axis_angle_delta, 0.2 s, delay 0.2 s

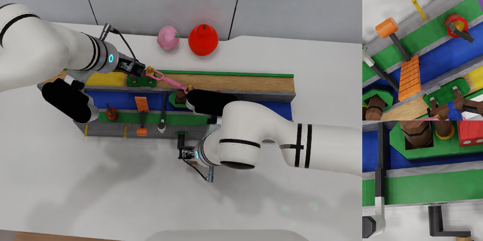R 314 23 44, 17 17 -97, 2 -99 -17, 16. L 481 164 177, 45 -24 -86, 48 88 0, 18. Camera 112 40 771, 38 2 -93, 6 -100 0

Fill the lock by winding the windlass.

right position: 0.1 2.0 3.1; rotation: 0.00 -1.00 0.05 0.3; gripper: 0.5
left gripper: 0.6
